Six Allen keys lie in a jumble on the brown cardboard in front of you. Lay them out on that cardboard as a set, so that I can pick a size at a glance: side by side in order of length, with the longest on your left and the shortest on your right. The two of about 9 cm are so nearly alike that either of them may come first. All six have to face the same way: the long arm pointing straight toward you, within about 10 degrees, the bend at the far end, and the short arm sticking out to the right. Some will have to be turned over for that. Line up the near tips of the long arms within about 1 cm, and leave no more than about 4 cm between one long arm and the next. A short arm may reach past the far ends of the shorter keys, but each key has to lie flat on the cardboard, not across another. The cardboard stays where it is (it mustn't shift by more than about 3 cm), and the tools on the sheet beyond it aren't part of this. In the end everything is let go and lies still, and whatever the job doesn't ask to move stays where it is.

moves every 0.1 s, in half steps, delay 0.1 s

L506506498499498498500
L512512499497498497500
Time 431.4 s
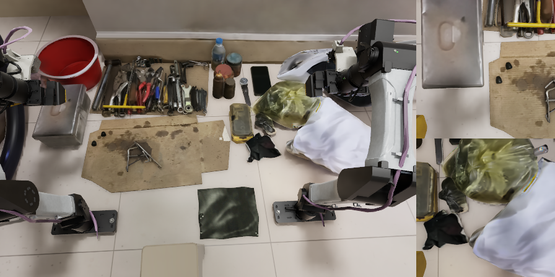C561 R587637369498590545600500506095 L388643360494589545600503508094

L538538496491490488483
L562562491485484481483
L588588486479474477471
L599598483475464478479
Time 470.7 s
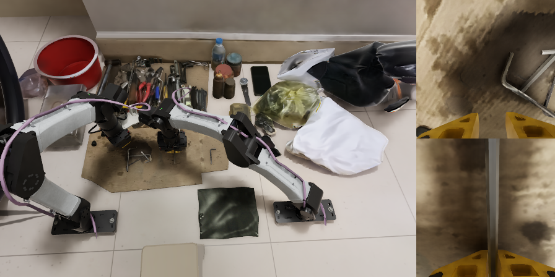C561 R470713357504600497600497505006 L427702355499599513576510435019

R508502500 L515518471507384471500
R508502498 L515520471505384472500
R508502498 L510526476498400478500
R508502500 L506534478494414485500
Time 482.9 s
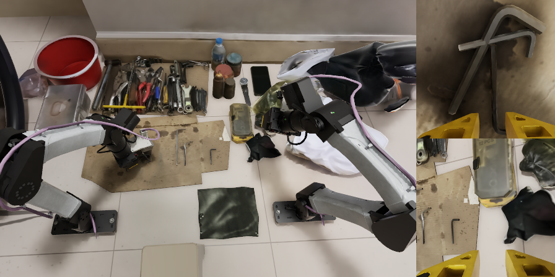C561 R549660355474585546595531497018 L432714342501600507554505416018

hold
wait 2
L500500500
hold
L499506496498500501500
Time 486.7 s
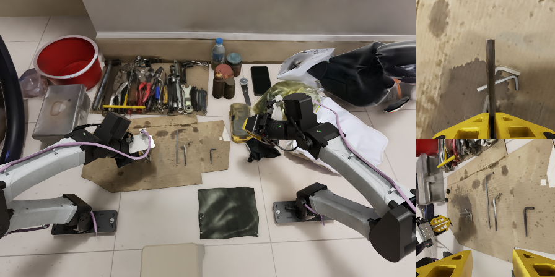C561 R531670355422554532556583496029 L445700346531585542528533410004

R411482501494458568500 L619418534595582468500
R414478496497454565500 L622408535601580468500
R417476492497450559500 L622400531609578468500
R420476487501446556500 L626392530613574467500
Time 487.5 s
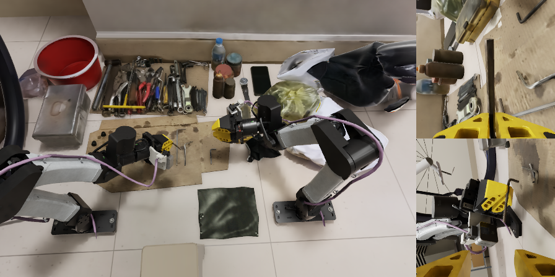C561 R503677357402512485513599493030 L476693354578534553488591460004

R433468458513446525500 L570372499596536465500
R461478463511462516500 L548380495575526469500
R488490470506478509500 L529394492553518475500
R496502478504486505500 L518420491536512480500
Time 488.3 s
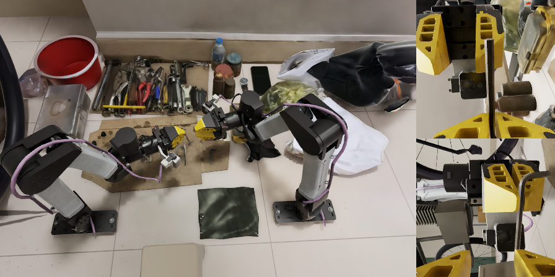C561 R493671354407503463503600500030 L485680356588504547496600497004

R497510490 L507468494512504492500
R498510494 L505478495509504494500
R501506496 L503486497505502496500
L500492500
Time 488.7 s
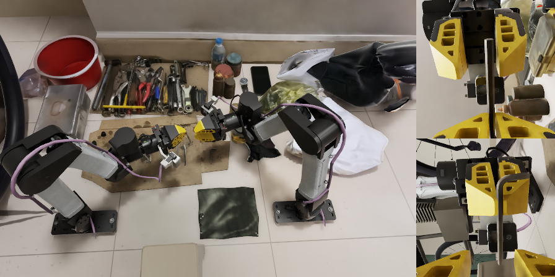C561 R493673353408503461503600500030 L486676355589499545500600503004

hold
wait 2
R495502495500498500500
R490502492
R475504486501492502500
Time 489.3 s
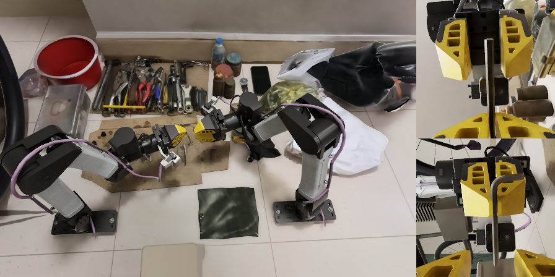C561 R492673352408503460503600500030 L486676355589499545500600503004

R462504481502488501500
R463500487502488501500
R469494494502492501500
R484494502
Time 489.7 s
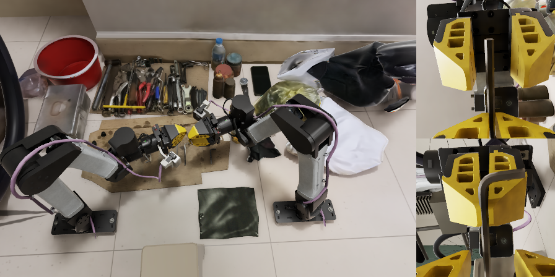C561 R487673348411502454502600502030 L486675355589498545500600504004

R491500506
R495500505
R496500507
R495498505
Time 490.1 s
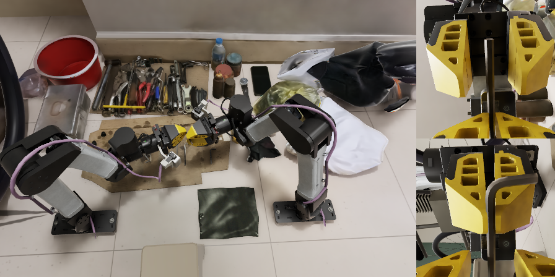C561 R486673348411502454501600502030 L486676355589499545500600503004

R495498505
R495498505
R497500505
hold
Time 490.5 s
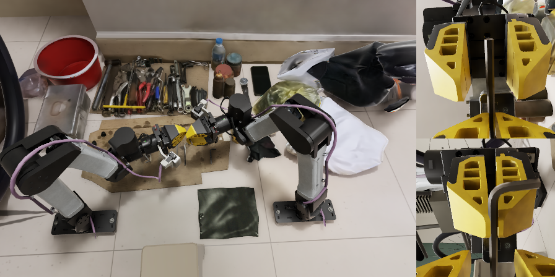C561 R486673349411502454502600502030 L486676355589499545500600503004

hold
hold
hold
hold
R500498500501500502475
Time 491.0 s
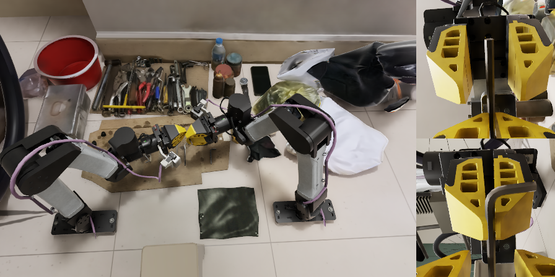C561 R486673349411503454502600501030 L486676355589499545500600503004

R500498500501500502475
R500498500501500502489
hold
hold
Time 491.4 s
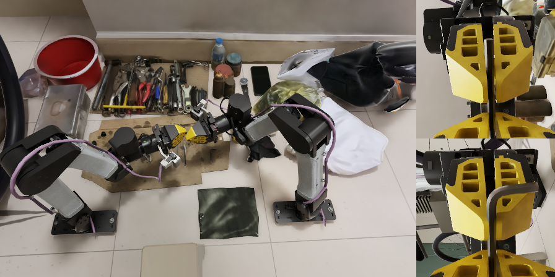C561 R486674349411502454502600502004 L486676355589499545499600503004

hold
L500498500499500498516
L500500500499500498516
L500500500499500498510
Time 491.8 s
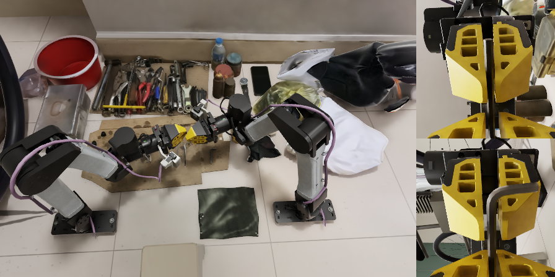C561 R486673349411502454502600501004 L486676355589499545500600503019

L500500500
hold
hold
R512500505499504498500 L490504494
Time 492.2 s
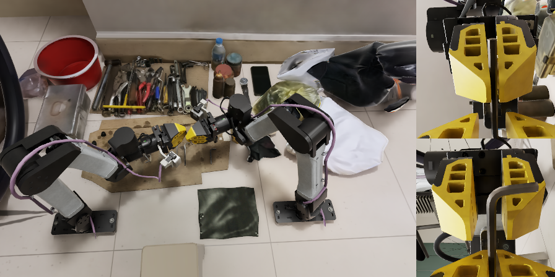C561 R486673349411502454502600501004 L486675355589498545501600503019

R522500511499506498500 L478506489499498502500
R536502519497512497500 L461508479497494503500
R549502522496518495500 L448508477495492504500
R541506520493524489500 L441522487474484511500
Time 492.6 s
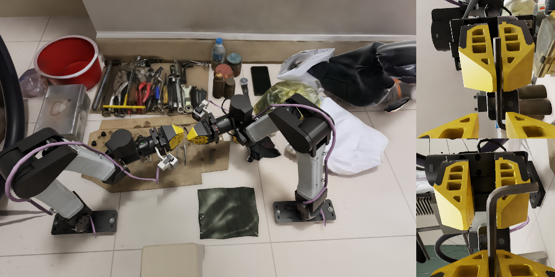C561 R489676350410503457504600498004 L482675352589498545501600503019

R526508512491528484500 L440540500454478521500
R510524508489536468500 L430570509426466533500
R509544510485546454500 L416604512402458543500
R508560508489548437500 L406632513386448554505
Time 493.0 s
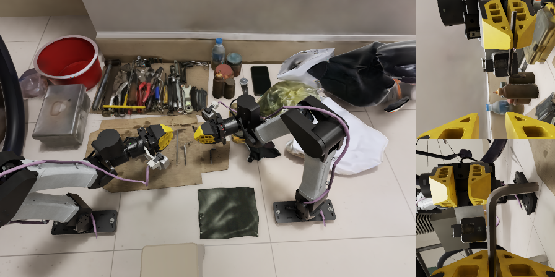C561 R492676352405511471514599492004 L473674352583513555496598483019

R510578506490546424500 L396646508379444558505
R514590505496538410500 L387654496378438560500
R519592507502534402500 L378652486378436562500
R526590505512522393500 L377642475384434563500
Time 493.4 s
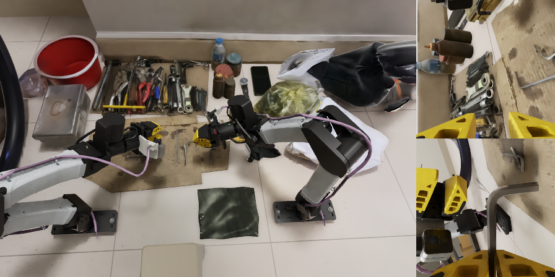C561 R490684352411543487545588483004 L460687357558559557489575434023

R539590500517514388500 L376630470389434563500
R549592497521502380500 L380612462401438562500
R559602494522494374500 L387596458411444560500
R570606491520486374500 L408580452430458548500
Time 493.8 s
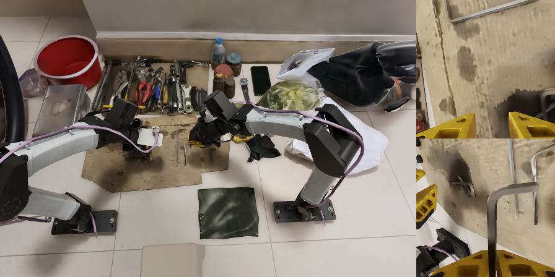C561 R486691353441580497580559490004 L445704357522592533500533406023

R580594489519480379500 L428566449444472538500
R584578488513482403500 L448556448456486529500
R582562488509486425500 L463550456465492522500
R578554489501490444500 L471546462470496519500
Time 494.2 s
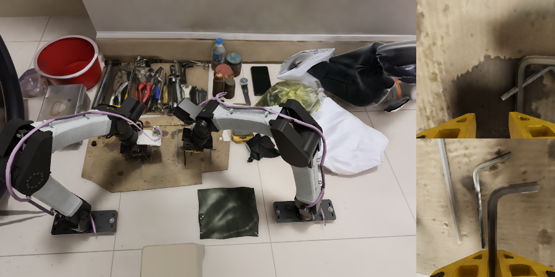C561 R488703352481598501598519501004 L438713353506599514508514401023

R562548491497494459500 L474542466473498516500
R548542493495496468500 L478530471478500512500
R539536491495496474500 L481518474482500511500
R533524493496496478500 L484510478486500508500
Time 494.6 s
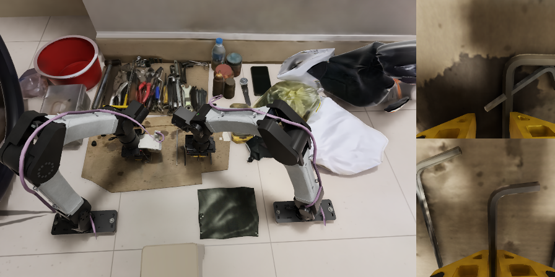C561 R493711351494600499600506502004 L437717351502600508508508401023

R529516494497498482500 L484508478488500508500
R526506495498498486500 L484508478488500508500
R526502495499498488500 L484508478488500508500
R526502495499498488500 L482508478488500508500
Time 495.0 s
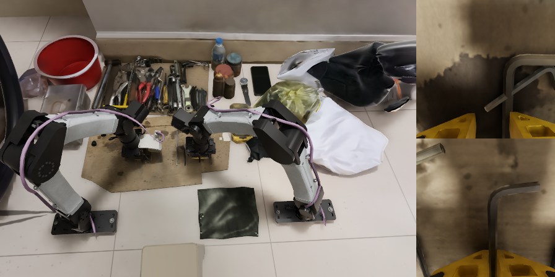C561 R493712351496600498600504503004 L437717351502600507508507401023

R526502495499498488500 L484508478488500508500
R526502495499498488500 L484508478489500507500
R526502495499498488500 L486508479489502507500
R524502496499498488500 L487508483491502505500
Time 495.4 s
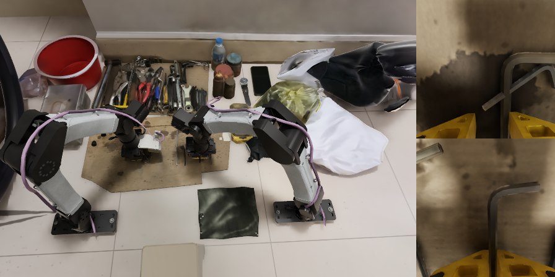C561 R494712351498600498600502503004 L435718350499600504508504400023

R518502497499498490500 L493504489
R512500497498498494500
R504500499
hold
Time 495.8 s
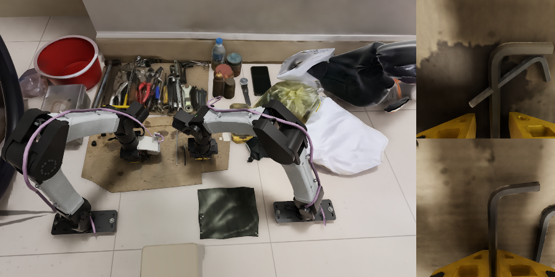C561 R496713350502600497600498504004 L435718349498600502508502400023

hold
hold
hold
hold
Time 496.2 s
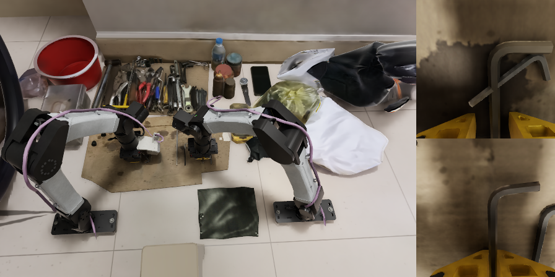C561 R496712350502600497600498504004 L434718349498600502508502400023

hold
hold
hold
R498500501500500500514 L502500499502500499482
